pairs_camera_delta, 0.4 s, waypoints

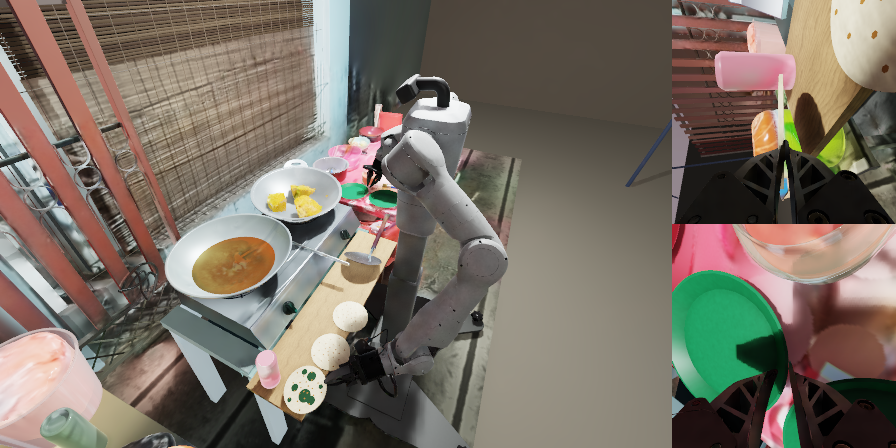R 181 -209 1653, -33 76 56, 94 26 20, 16. L -31 425 822, -95 32 -2, 24 72 65, 4. Camera 1103, 0 -78 -62

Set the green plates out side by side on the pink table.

R: position x=+3 y=-25 z=-20 rotation rx=+0.0 ry=+0.0 rz=-0.4 grip=+7 | L: position x=+0 y=+0 z=+0 grip=-4
